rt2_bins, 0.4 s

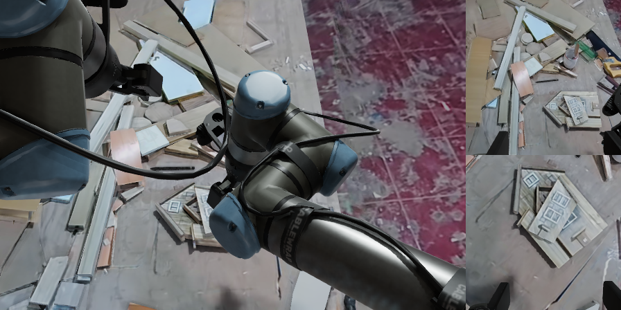R 428 -12 232, 17 10 -98, 69 -72 5, 87. L 387 164 535, 56 -3 -83, -9 -99 -3, 87. Camera -113 3 990, 64 -1 -77, -1 -100 0

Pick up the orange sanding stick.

0 63 229 41 112 148 200 1 128 128 128 128 128 128 0
